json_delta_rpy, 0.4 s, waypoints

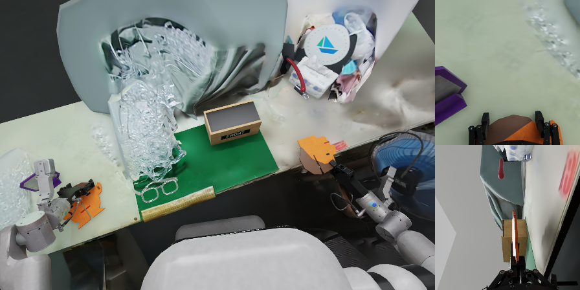R 301 -404 63, 88 47 0, 0 0 -100, 4. L 368 471 15, 64 4 -77, 6 -100 0, 68. Camera 119 20 844, 37 -5 -93, -15 -99 0

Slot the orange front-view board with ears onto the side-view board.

{"right": {"rotation": {"roll": 0.0, "pitch": -0.1, "yaw": 0.0}, "grip": 0.00}, "left": {"position": {"x": -24.6, "y": 6.2, "z": -1.6}, "rotation": {"roll": -0.2, "pitch": 0.1, "yaw": 4.7}}}
